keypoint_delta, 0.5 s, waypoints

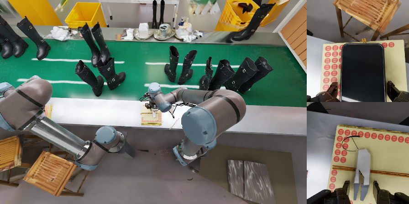R 10 967 465, 0 100 0, -100 0 -8, 46. L -951 983 432, 4 99 -15, -97 1 -23, 88. Camera 1007, 0 88 48, 100 -1 0

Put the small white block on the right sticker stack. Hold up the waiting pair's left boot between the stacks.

R548460519496501499505501502 L499499498501500502501499502
